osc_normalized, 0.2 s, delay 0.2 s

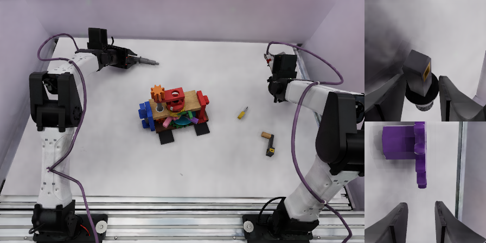R 451 -432 63, 52 -57 -63, 1 -74 68, 22. L 652 194 25, 68 -31 -66, 65 -16 75, 28. Camera -2 3 704, 46 -3 -89, 0 -100 3

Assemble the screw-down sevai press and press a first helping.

[0.000, 0.000, 0.000, 0.000, 0.000, 0.000, 0.49, 0.001, 0.003, 0.000, 0.000, 0.000, 0.000, 0.38]
